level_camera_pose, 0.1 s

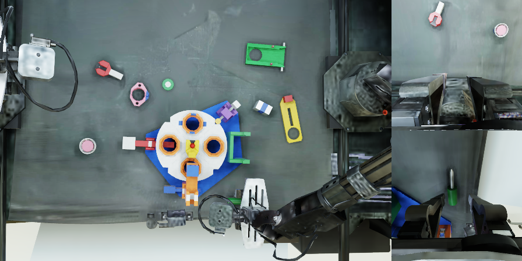R 148 829 -160, -28 96 -1, -5 -2 -100, 40. L -288 611 115, 8 100 0, 0 0 -100, 26. Camera 852, 6 100 3, 100 -6 0
R537707210472596499495498400040 L428653279508600500500500400026

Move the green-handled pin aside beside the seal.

R537709212474596501494499400039
